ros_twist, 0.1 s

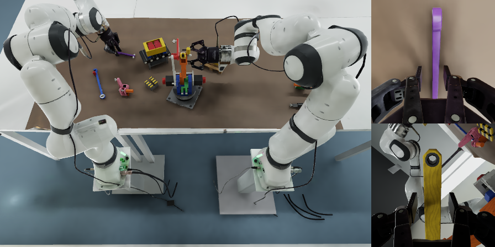R 432 33 197, -1 100 1, -74 0 -68, 47. L 625 437 20, -4 -22 -97, 97 -23 1, 35. Camera -294 6 982, 42 2 -91, 1 -100 -2

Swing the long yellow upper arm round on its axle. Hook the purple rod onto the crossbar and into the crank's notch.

right_twist: {linear: {x: -0.005, y: 0.001, z: 0.003}, angular: {x: 0.00, y: 0.00, z: 0.00}}
right_gripper: {position: 0.048}
left_twist: {linear: {x: 0.000, y: 0.000, z: 0.000}, angular: {x: 0.00, y: 0.00, z: 0.00}}
left_gripper: {position: 0.035}
